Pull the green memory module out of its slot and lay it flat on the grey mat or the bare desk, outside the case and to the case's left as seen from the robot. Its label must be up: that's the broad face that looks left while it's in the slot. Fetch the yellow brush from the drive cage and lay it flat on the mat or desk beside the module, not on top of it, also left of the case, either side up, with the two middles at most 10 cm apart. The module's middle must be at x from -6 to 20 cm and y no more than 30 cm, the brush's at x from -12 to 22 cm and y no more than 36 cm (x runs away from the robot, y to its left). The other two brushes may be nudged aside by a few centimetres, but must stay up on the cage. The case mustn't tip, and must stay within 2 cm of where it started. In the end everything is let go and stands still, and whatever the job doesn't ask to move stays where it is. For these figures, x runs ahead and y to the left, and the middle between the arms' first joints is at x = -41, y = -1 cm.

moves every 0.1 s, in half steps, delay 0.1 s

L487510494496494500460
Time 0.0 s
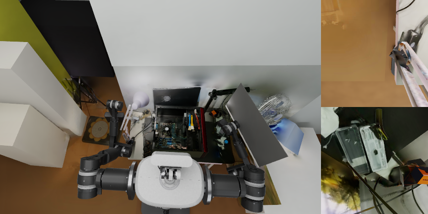C557 R626824406503595532428480566080e646808319 L410815413500600495600500495081e415802355

L476522486494490499460
L447546467487480498460
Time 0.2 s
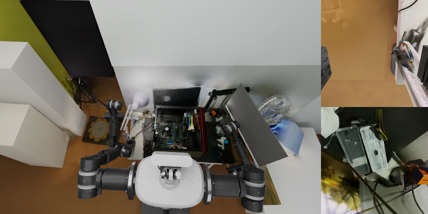C557 R626824406503595532428480566080e646808319 L408816412500600493600500498055e414803355

L424568451479468497472
L429580427474468489485
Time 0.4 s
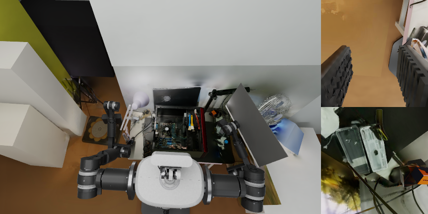C557 R626824406503595532428480566080e646808319 L401822408502599488600499508028e411805352

L442584405470470483495
L481576386469478478500
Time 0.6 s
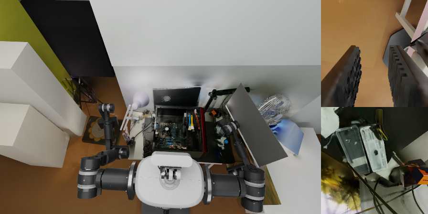C557 R626824406503595532428480566080e646808319 L394830400508597479598496520020e409807348

L513566375471488472500
L534560372472496471500
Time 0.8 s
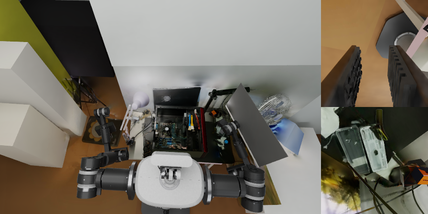C557 R626824406503595532428480566080e646808319 L392837388518593468595491528019e409811341

L546554371472500471500
L556546372475502470500
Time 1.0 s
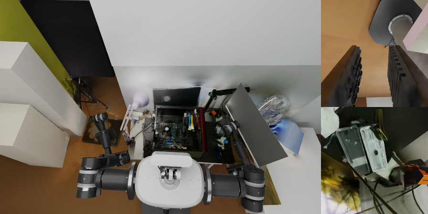C557 R626824406503595532428480566080e646808319 L396843374529587459594484531019e412814334

L563542373475502470500
L569536373473504473500
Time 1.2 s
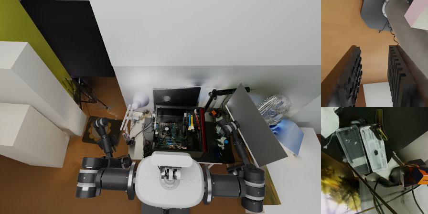C557 R626824406503595532428480566080e646808319 L402848361537579451592476532019e416817326

L574532373472504475500
L579524376472504475500
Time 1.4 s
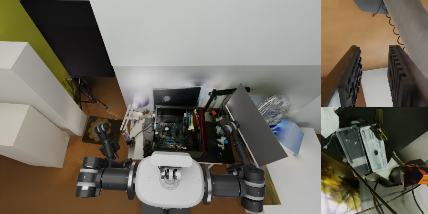C557 R626824406503595532428480566080e646808319 L409851348544570443590471533019e422818318

L584518379471506477500
L591510384471508477500
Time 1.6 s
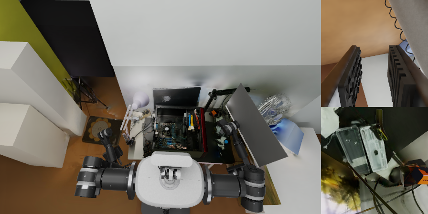C557 R626824406503595532428480566080e646808319 L417853335548560436588468535019e427819310

L595502384470508479500
L603488395469508480500
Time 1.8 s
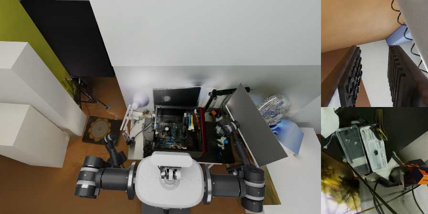C557 R626824406503595532428480566080e646808319 L427854323550548428586465537019e434819302

L609478400468510480500e534492412
L613462415471512481500e496500404
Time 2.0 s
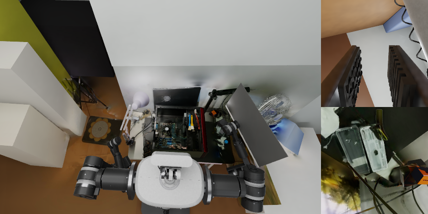C557 R626824406503595532428480566080e646808319 L438852313551536422585463538019e440817295

L608450422473514482500
L610438449483518485500
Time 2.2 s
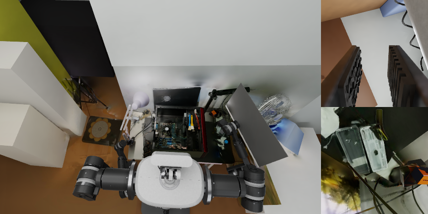C557 R626824406503595532428480566080e646808319 L450848305549524416584463539019e440817286

L613428475490520488500
L605424514504522493500
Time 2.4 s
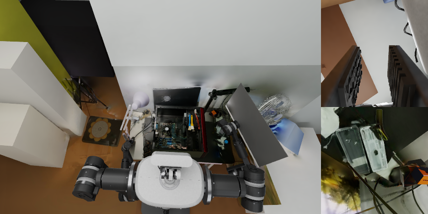C557 R626824406503595532428480566080e646808319 L462840301544517412585462536019e440817282

L595422547516524495500
L585424573528520498500e501508601
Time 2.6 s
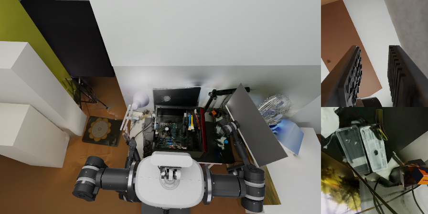C557 R626824406503595532428480566080e646808319 L473832304537518409588461528019e440818285

L578428585532518502500e502502623
L571432595539514506500
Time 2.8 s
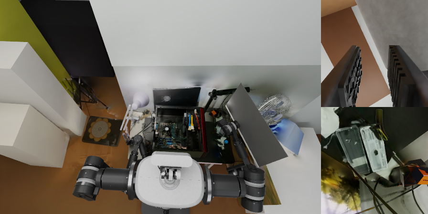C557 R626824406503595532428480566080e646808319 L483824312531527409589459518019e441818296

L568432602546512507500
L568436611550506507500e507460657
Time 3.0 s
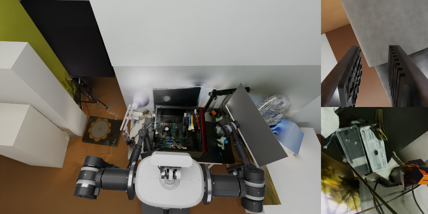C557 R626824406503595532428480566080e646808319 L490818322526542413592461508019e443816311

L565444617556504510500e504446658
L562458624556500512500
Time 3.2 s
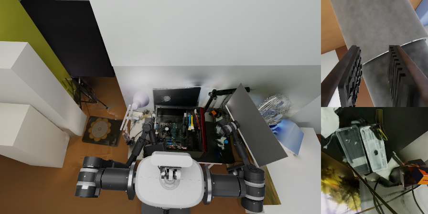C557 R626824406503595532428480566080e646808319 L497811334523558422593463499019e444812327

L563468625555494511500
L561484626553492510500e491426623
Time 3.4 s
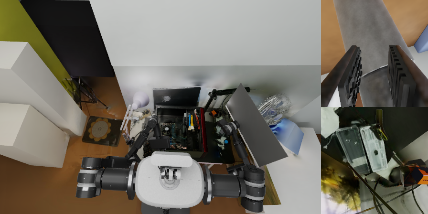C557 R626824406503595532428480566080e646808319 L504808348520574436595469494019e445805341

L559498629552490512500e477424618
L541522634555490516515
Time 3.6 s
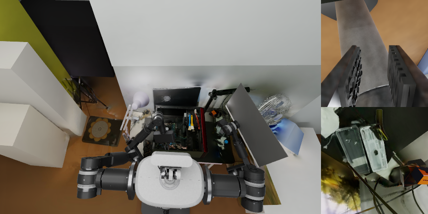C557 R626824406503595532428480566080e646808319 L511807361520586453596474493019e445798353

L540536631555492516515
L533554623550492516500e490452553
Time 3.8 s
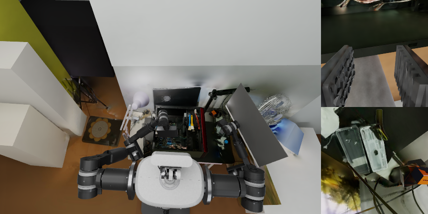C557 R626824406503595532428480566080e646808319 L516810376516595473598481493032e443791362

L528564616548492515500e493464537
L520568608546494516500
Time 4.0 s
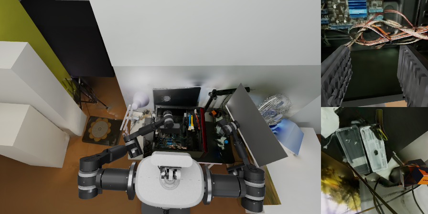C557 R626824406503595532428480566080e646808319 L520817389512599492599488494034e442787366

L521566597541496516500
L514546567530498512500
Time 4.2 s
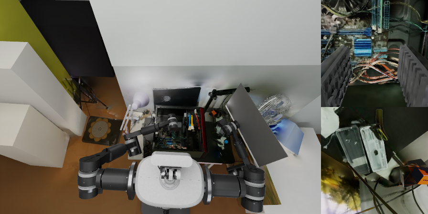C557 R626824406503595532428480566080e646808319 L522824402506599509600495495034e442784368

L506530537516498508500e524512478
L506512514507500504500e520516477
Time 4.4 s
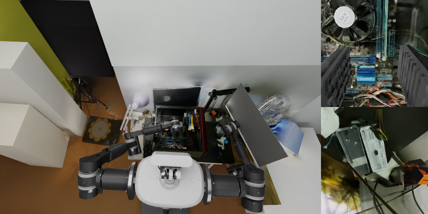C557 R626824406503595532428480566080e646808319 L522828409501598520600500496034e444783368

L509506491
L505502494
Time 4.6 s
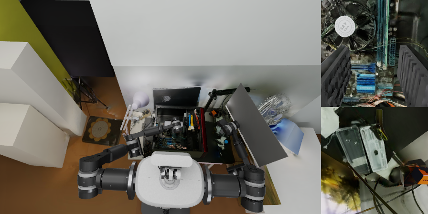C557 R626824406503595532428480566080e646808319 L523829410500598522600501496034e446785367

L504500496
L504500496
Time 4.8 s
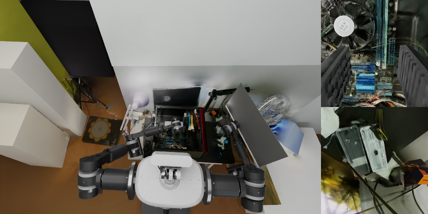C557 R626824406503595532428480566080e646808319 L523829410500598522600501496034e446785366

L504500496
hold
hold
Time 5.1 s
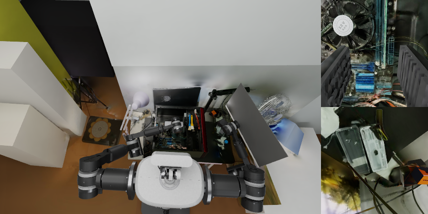C557 R626824406503595532428480566080e646808319 L523829410500598522600501496034e446785366

hold
L503516499498500499484
L505530498498500499484
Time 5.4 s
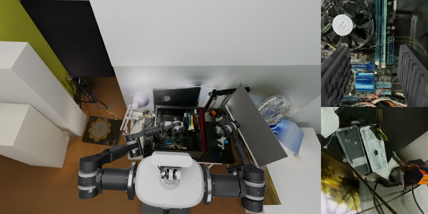C557 R626824406503595532428480566080e646808319 L524830410500598521600501496029e446785366

L512562499496500500494
L517590497e522530460
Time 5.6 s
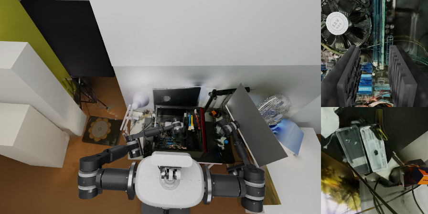C557 R626824406503595532428480566080e646808319 L525834410501598520600500496020e447786365

L513588497496500500500e525532454
L514576489494500499500
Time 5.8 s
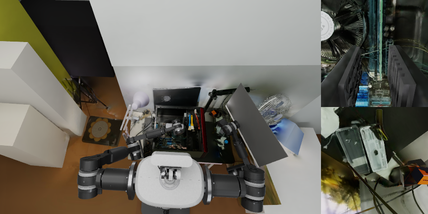C557 R626824406503595532428480566080e646808319 L526844410501598520600500495019e448789361

L506560492
L503548495
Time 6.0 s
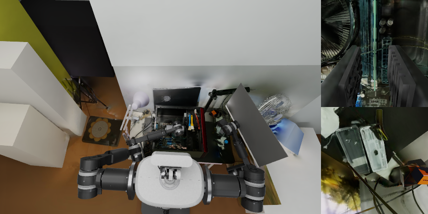C557 R626824406503595532428480566080e646808319 L527851409501598518600500495019e450790359

L501538498
L500532500
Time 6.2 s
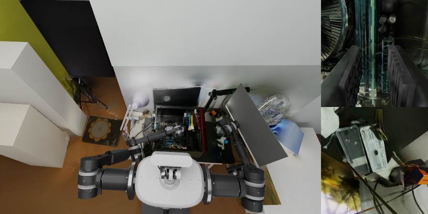C557 R626824406503595532428480566080e646808319 L528856409501598518600500495019e450791358

L500516500497500501481
L498504499497500501481
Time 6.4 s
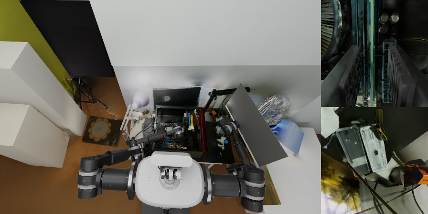C557 R626824406503595532428480566080e646808319 L528859409501598517600500495011e450791357

hold
hold
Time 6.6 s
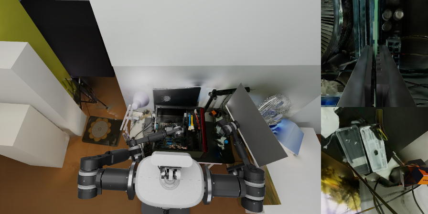C557 R626824406503595532428480566080e646808319 L527859409500599516600501495002e450791357

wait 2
L502490501
L502480501
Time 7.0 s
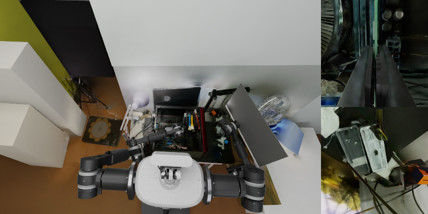C557 R626824406503595532428480566080e646808319 L527859409500599516600501495002e450791358

L500472500
L500470500
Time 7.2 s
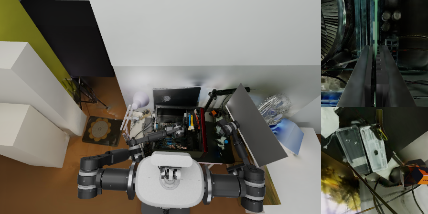C557 R626824406503595532428480566080e646808319 L527857409500599517600501495002e450791358

L500464500
L499458502
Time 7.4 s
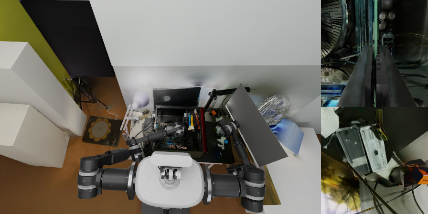C557 R626824406503595532428480566080e646808319 L528853409500599517600500495002e450790358

L499430502
L497402501
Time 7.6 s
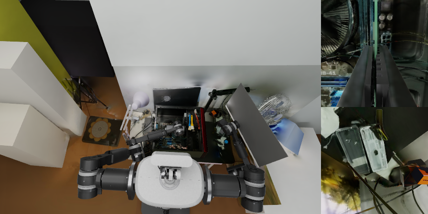C557 R626824406503595532428480566080e646808319 L527848408500599516600501495002e450789360

L498394504
L498394504
